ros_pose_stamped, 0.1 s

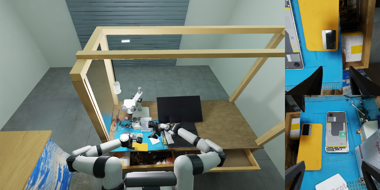R 429 -38 134, 7 75 -66, 100 -9 0, 84. L 343 129 88, -4 -1 -100, -100 8 4, 39. Camera -107 33 1132, 69 -2 -72, -2 -100 0
right_pose: {position: {x: 0.4291, y: -0.0384, z: 0.1339}, orientation: {x: -0.674, y: -0.614, z: -0.302, w: 0.277}}
right_gripper: {position: 0.0840}
left_pose: {position: {x: 0.3431, y: 0.1292, z: 0.0880}, orientation: {x: 0.678, y: -0.735, z: -0.011, w: 0.016}}
left_gripper: {position: 0.0390}

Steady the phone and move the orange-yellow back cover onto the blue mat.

finished: true
